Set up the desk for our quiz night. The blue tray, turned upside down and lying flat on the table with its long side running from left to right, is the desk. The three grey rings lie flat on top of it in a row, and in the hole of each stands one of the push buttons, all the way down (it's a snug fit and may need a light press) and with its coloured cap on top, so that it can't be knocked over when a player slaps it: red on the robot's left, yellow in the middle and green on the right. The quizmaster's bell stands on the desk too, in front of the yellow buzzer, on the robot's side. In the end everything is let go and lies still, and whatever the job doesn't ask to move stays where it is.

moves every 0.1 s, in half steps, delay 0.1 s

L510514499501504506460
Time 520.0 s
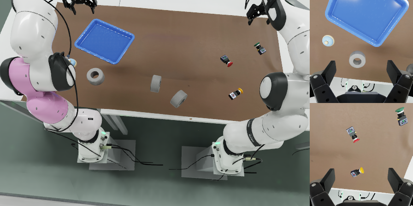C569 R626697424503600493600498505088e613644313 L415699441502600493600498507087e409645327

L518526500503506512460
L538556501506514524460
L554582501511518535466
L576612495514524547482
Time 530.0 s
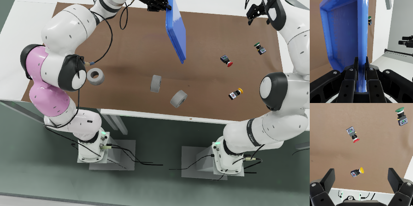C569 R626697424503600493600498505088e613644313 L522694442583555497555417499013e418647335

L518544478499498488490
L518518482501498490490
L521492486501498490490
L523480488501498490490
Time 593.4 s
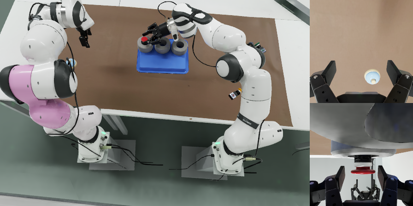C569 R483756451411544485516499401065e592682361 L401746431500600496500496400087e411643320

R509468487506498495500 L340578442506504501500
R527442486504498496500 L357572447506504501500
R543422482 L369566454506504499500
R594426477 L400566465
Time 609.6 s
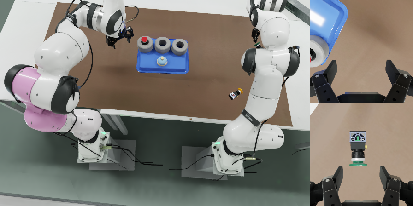C569 R670767458514594470413497451065e624685365 L448736423495600501413496451084e415643311

R515496491491498491500 L394478461497500492500
R515496489491498491500 L416482463497500492500
R511498493493498493500 L447488467497500492500
R508502499495498494500 L465492469497500492500
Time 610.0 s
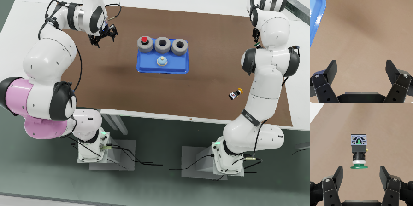C569 R671766457516593468413498451065e624686365 L433733421496600500413497451084e413643305

R506504501 L483498471497502494500
R504504502 L496500474497502494500
L502502474499502494500
L502502476
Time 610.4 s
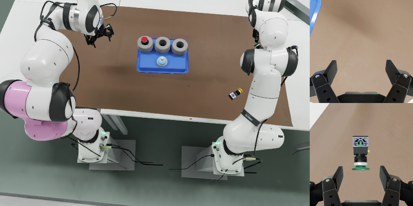C569 R672766457518592466413499450065e623687366 L430732421496600500413497451084e412643303

L502500476
L502500476
L504500478
L505498484
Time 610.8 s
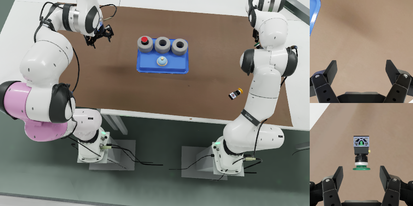C569 R672766457518592466413499451065e623688366 L429732419497600500413498451084e412643302

L505498489
L506500497
L506502501
L504502504
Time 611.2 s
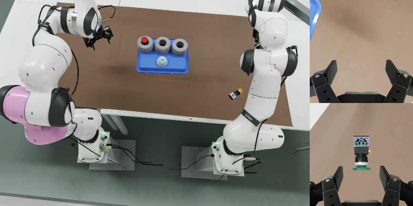C569 R672766457518592466413499451065e623688366 L429732417499600500413499451084e412644299

L502502504
L503502506
L501502506
L501502506
L501502506
L503502506
L503502506
L503502506
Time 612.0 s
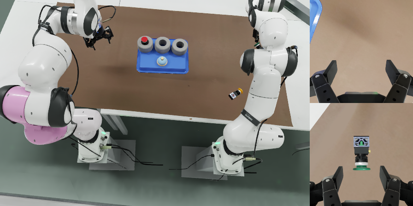C569 R672766457518592466413499451065e623688366 L430732417499600500413499451084e412644300

L501500506
L501498506
L501496506
L501496506
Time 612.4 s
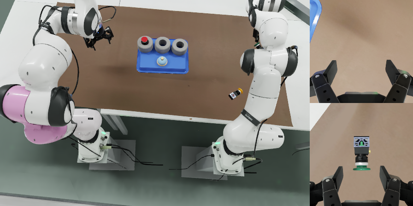C569 R672766457518592466413499451065e623687366 L430732417499600500413499452084e412644300

R498502498 L500496504
hold
hold
hold
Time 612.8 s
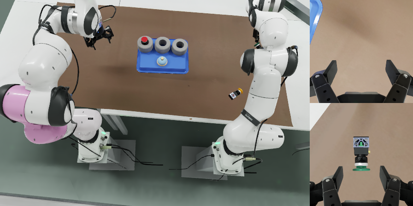C569 R672766456518592466413499451065e623687366 L430732418499600500412499452084e412644300

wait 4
R502514502
R504526504
R504542504
R505554508
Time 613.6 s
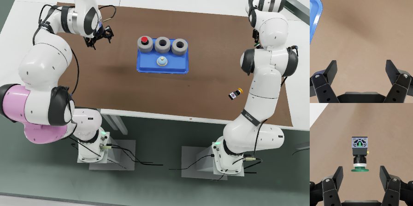C569 R672767456517592466413498451065e623687366 L430732418499600500413499451084e412644300

R505562508
R505564510
R505554512
R505544512
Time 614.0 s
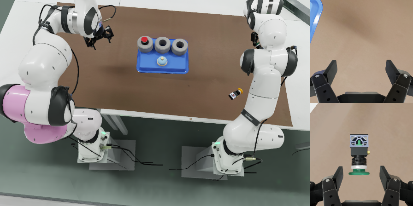C569 R672775455517592465413497450065e623688366 L430732418499600500413499451084e412644300

R505528514
R503518514
R503512514
R503510514
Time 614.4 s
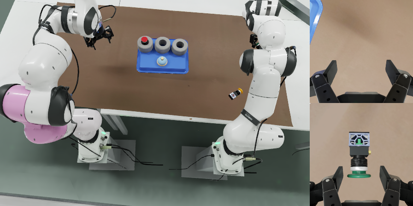C569 R672778455517592465414497450065e623689366 L430732418499600500413499451084e412644300

R503510514
R503510514
R503510512
R503510510
R503506508
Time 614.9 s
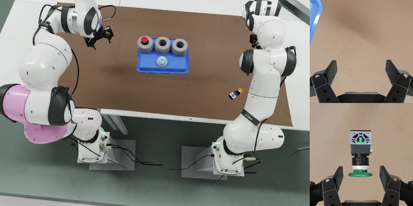C569 R672779456518592466414498449065e623689367 L430732418499600500413499451084e412644300

R501502508
R501498506
R502498504
hold
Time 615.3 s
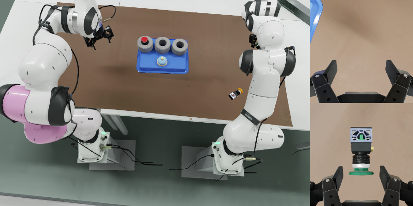C569 R672779457518593467413499450065e623690367 L430732418499600500413499451084e412644300

hold
hold
hold
hold
R498498498500500500460
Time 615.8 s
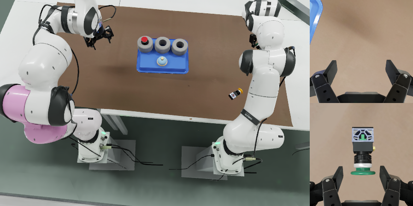C569 R673779457518593467413499450065e624690367 L430732418499600500413499451084e412644300

R498500498500500500460
R498500498500500500460
R498500498500500500460
R498500498500500500460
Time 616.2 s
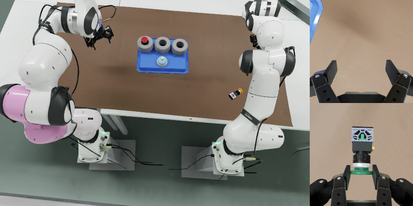C569 R673779457518593467413499450041e624690367 L430732418499600500413499451084e412644300

R498500498500500500460
R498484498500500500460
R498466498
R480434496501498506490
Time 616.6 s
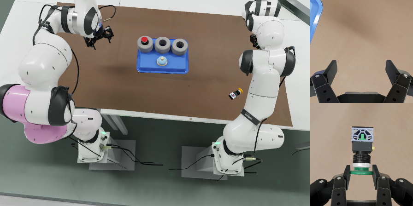C569 R673779457518593467413499450041e623690367 L430732418499600500413499451084e412644300

R463406495501494510490
R417396492504486526490
R376398487508480539490
R346408482509474549490
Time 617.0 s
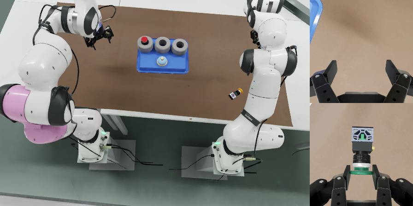C569 R666769458512594469414495449041e623686365 L430732418499600500413499451084e412644300

R333420471509472553490
R328428465509470555490
R330432463511468555490
R330436461511468555490
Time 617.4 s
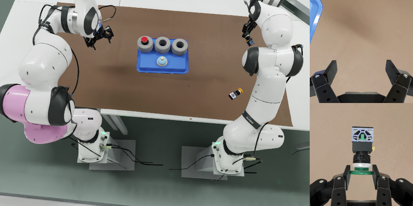C569 R638756459487596476427474437041e620675359 L430732418499600500413499451084e412644300

R332438461511468555490
R332442461511470555490
R332446463511470555490
R334450465513470557490
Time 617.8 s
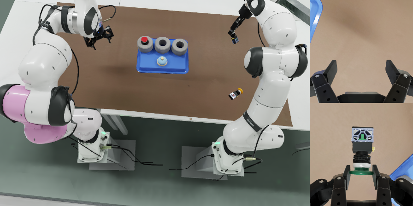C569 R610747457464591478445460426041e618669354 L430732418499600500413499451084e412644300

R334454465513468557490
R334458465513468557490
R334460465513470557490
R334464467515470557490
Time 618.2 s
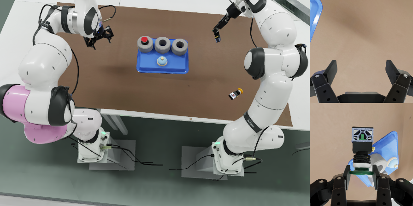C569 R583741455442578476469452418041e616667353 L430732418499600500413499451084e412644300

R334466467515470557490
R339468471515472557490
R341474474515472555490
R360486481515474551490
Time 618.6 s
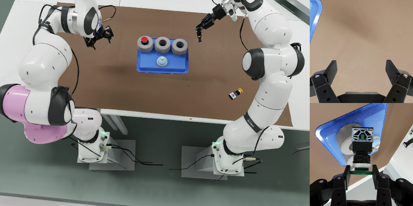C569 R556735451425560471495452412041e614668354 L430732418499600500413499451084e412644300

R372498486514478547490
R411524492511484535490
R440542499508488523490
R468544505507494513490
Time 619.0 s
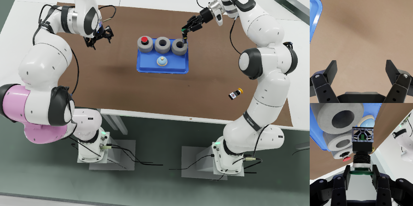C569 R540738448418546465513456411041e612672357 L430732418499600500413499451084e412644300

R485534509507498509490
R491514511509498507490
R493500509509500505490
R495494509508500503490
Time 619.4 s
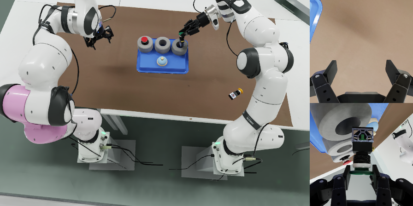C569 R539743448418544465515456411041e612675359 L430732418499600500413499451084e412644300

R495492507506500503490
R494494505506500503490
R494494505506500503490
R494496505504500504490
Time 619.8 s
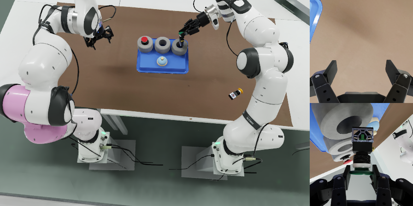C569 R538742449417544465515457411041e612675359 L430732418499600500413499451084e412644300

R498496502
hold
hold
hold
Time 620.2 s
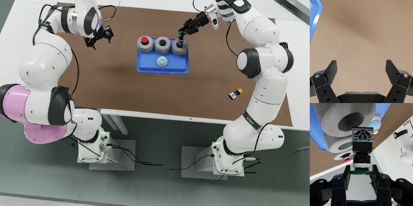C569 R538742449417544466515459410041e612675359 L430732418499600500413499451084e412644300

hold
hold
R498502496
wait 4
R500510498502498500490
R500518498504498502490
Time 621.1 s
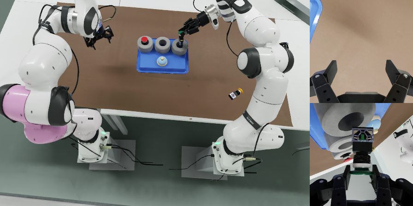C569 R538742449417544466515459410040e613675359 L430732418499600500413499451084e412644300

R500524498508496503490
R500520500506498503490
R500522500
R498522502
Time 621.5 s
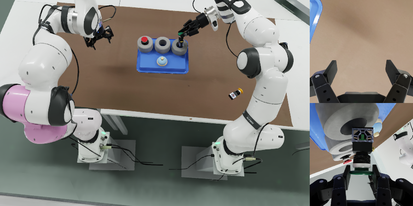C569 R538744449417543466517462409040e613676360 L430732418499600500413499451084e412644300

R500518502
R498514504
R499512506
R497508512
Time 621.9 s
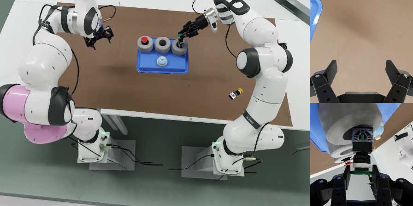C569 R538747449416543466517462409040e613677360 L430732418499600500413499451084e412644300

R497506516
R496504520
R494502527504500500490
R495500529506500499490
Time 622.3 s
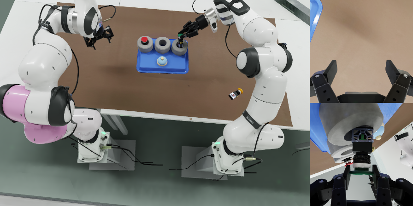C569 R538747449416543466517462409040e613677361 L430732418499600500413499451084e412644300

R494498527508498499490
R496498518516498501490
R497500512522498500490
R498502504528500501490
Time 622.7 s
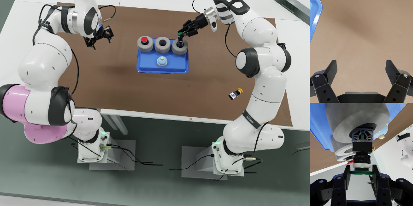C569 R537747451416543468518466408040e613678361 L430732418499600500413499451084e412644300

R502502496532502501490
R503506484536502501490
R506508473536502501490
R508506473528502499490
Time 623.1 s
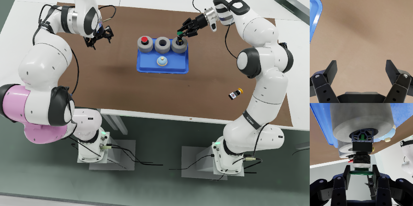C569 R537747452414545475520483403041e613674358 L430732418499600500413499451084e412644300

R507508471524502500490
R508510473522502500490
R506516475518502500490
R506520475514502499490
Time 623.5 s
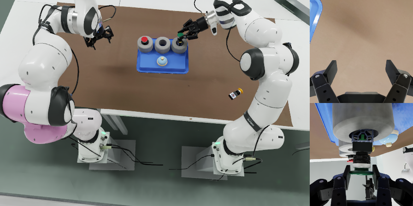C569 R537748450414546480519493402041e613669355 L430732418499600500413499451084e412644300

R504528478508500497490
R504534480504500496490
R505540484
R503546484499500494490
